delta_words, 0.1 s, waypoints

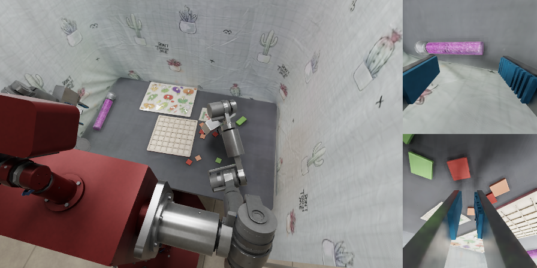R 49 867 539, -21 94 27, -80 0 -60, 15. L -555 761 548, 7 94 32, -19 33 -92, 74. Camera 910, 0 86 50, 100 0 0

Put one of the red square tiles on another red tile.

R left 30 up 18 away 12 cw 11 close 1 L down 2 near 2 tipaway 0
